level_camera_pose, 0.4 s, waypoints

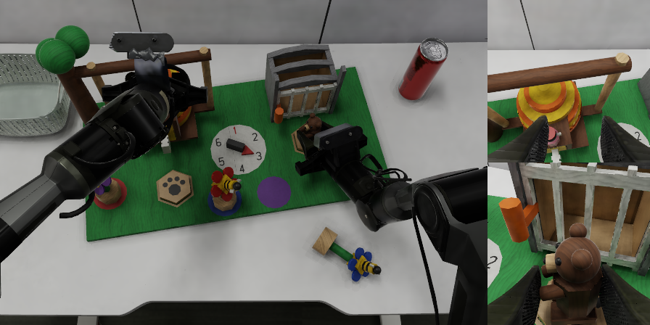R 133 830 440, -42 35 83, 89 1 45, 41. L -122 620 413, 2 71 70, 100 -1 -2, 36. Camera 889, 0 91 41, 100 0 0
R533707360458535583589501545041 L469655353502571570600499498036

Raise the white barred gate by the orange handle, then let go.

R534701360457535583589501545000 L497675360507571570599500489036
